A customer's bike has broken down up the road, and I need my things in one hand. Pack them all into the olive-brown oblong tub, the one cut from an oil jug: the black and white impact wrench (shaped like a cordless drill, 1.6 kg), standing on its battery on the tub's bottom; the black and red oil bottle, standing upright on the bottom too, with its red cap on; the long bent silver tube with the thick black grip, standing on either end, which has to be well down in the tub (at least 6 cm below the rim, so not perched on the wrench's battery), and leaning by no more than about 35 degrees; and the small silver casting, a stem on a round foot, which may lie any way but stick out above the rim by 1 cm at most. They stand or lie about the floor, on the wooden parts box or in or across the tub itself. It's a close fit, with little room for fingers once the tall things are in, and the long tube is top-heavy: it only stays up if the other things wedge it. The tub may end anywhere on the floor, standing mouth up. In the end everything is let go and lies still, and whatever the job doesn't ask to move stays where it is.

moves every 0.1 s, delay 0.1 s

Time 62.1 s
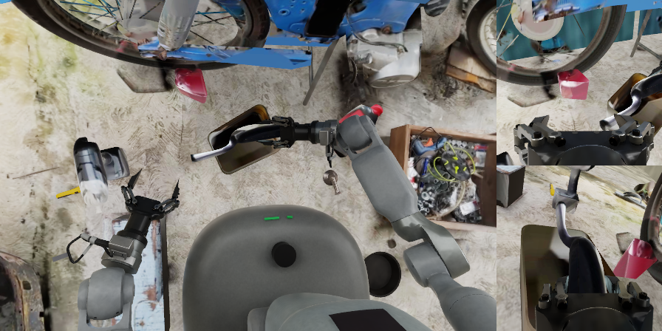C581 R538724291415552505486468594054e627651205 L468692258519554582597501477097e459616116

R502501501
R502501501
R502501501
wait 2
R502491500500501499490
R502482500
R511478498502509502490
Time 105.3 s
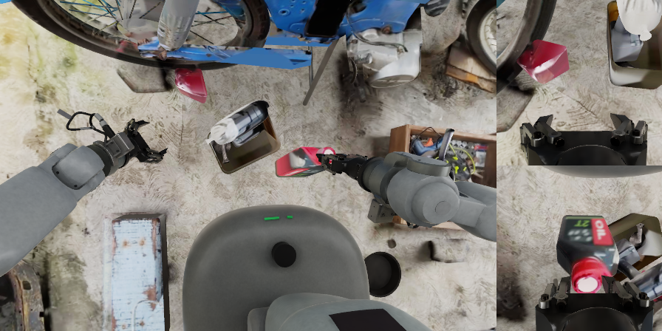C581 R572673270487596527401487498044e670601228 L464712287536584541560513421086e416575211

R432475511510482499490e450496549
R432480513512480498490e447489548
R440488514512481497490
R447495512511483497490
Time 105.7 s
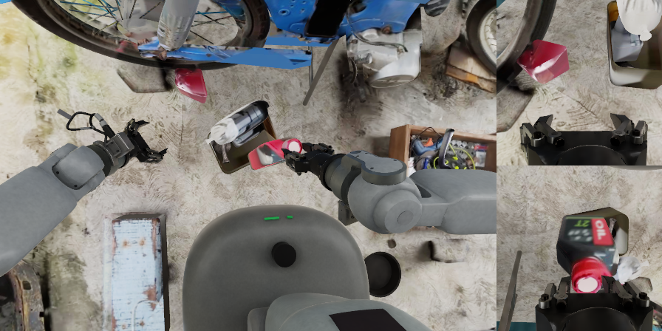C581 R548666275483592535405493471044e652601245 L464712287536584541560513421086e416575211

R465505509508490499490
R479511507505495500490e484492511
R492508504e493489508
R496498505
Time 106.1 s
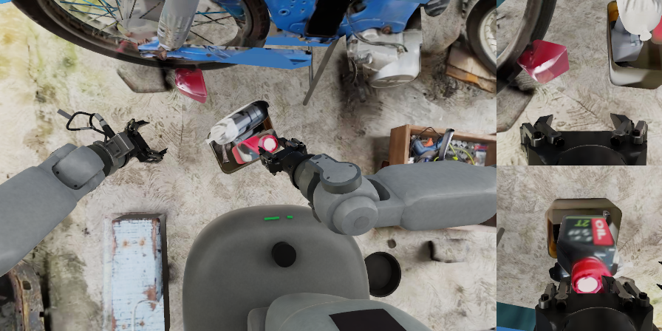C581 R536671277481590539409499458044e642601252 L464712287536584541560513421086e416575211

R497492507
R496491507
R496491507
R496492506
R496492506
